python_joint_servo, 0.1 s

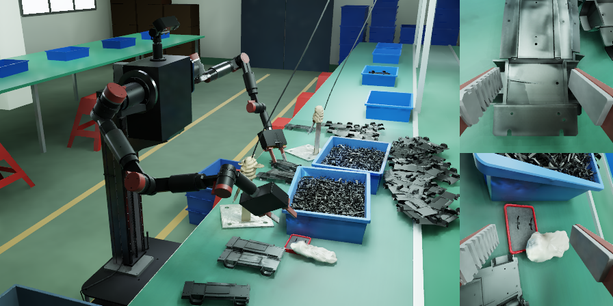R joints 143 -65 -109 -54 62 69 -90, 623 -299 126, 54 48 -69, 84 -20 51, 69. L joints -24 19 82 -111 -91 -5 6, 413 462 36, 47 -41 -78, -53 -84 13, 64. Camera 943 -1740 894, -32 88 -34, 94 34 0
right.servo_j([2.493, -1.142, -1.900, -0.951, 1.076, 1.201, -1.566])
right.gripper.move(0.069)
left.servo_j([-0.426, 0.330, 1.423, -1.941, -1.590, -0.092, 0.105])
left.gripper.move(0.064)

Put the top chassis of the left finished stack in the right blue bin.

right.gripper.move(0.070)
left.servo_j([-0.465, 0.312, 1.444, -1.958, -1.586, -0.072, 0.114])
left.gripper.move(0.042)
